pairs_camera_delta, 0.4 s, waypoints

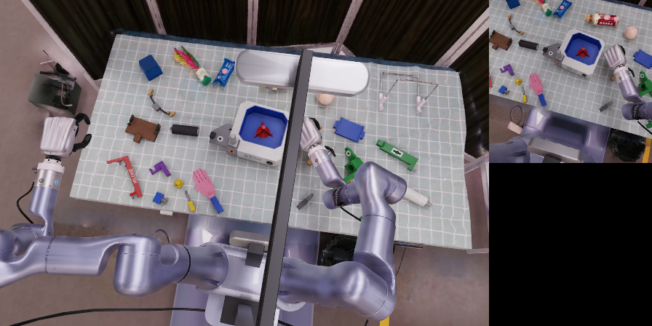R 231 -103 1208, 17 8 98, -67 -73 17, 29, tips -28 94 112, -47 118 137, -41 79 80, -55 82 68, -71 77 58. L -438 -95 960, 48 -21 85, 5 -96 -26, 27, tips 9 101 120, 30 119 148, 33 77 94, 46 80 80, 63 78 73. Camera 1177, 0 -28 -96

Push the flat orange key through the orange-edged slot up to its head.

R: position x=+4 y=+5 z=+31 rotation rx=-0.1 ry=+0.1 rz=-0.1 grip=+7 thumb thumb_x=+0 thumb_y=+0 thumb_z=+0 index index_x=+0 index_y=+0 index_z=+0 | L: position x=+0 y=+0 z=+0 rotation rx=+0.0 ry=-0.1 rz=+0.0 grip=+5 thumb thumb_x=+0 thumb_y=+0 thumb_z=-1 index index_x=+0 index_y=+0 index_z=+0
